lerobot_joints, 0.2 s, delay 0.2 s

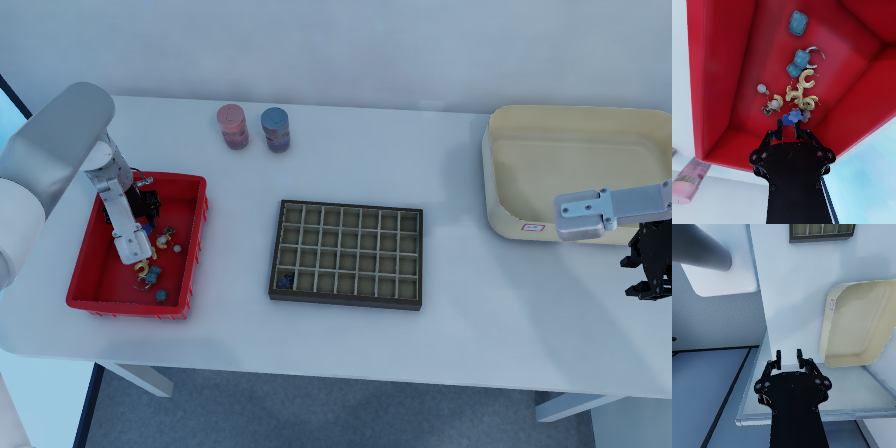R joints 150 52 -146 -101 36 29 80, 383 -294 269, 0 -1 -100, 100 2 0, 29. L joints -94 37 126 -45 9 -55 -48, 509 405 32, -2 1 -100, -48 88 1, 20. Camera 122 37 862, 45 4 -89, 9 -100 0
{"right_j1.pos": 150.1, "right_j2.pos": 51.6, "right_j3.pos": -145.5, "right_j4.pos": -100.8, "right_j5.pos": 35.8, "right_j6.pos": 28.6, "right_j7.pos": 79.7, "right_grip.pos": 42, "left_j1.pos": -94.1, "left_j2.pos": 37.1, "left_j3.pos": 126.4, "left_j4.pos": -45.1, "left_j5.pos": 8.6, "left_j6.pos": -55.1, "left_j7.pos": -47.8, "left_grip.pos": 29}

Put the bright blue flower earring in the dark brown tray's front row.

{"right_j1.pos": 150.1, "right_j2.pos": 51.6, "right_j3.pos": -145.5, "right_j4.pos": -100.8, "right_j5.pos": 35.8, "right_j6.pos": 28.6, "right_j7.pos": 79.7, "right_grip.pos": 42, "left_j1.pos": -103.6, "left_j2.pos": 39.4, "left_j3.pos": 126.4, "left_j4.pos": -52.9, "left_j5.pos": -0.6, "left_j6.pos": -53.7, "left_j7.pos": -59.4, "left_grip.pos": 22}
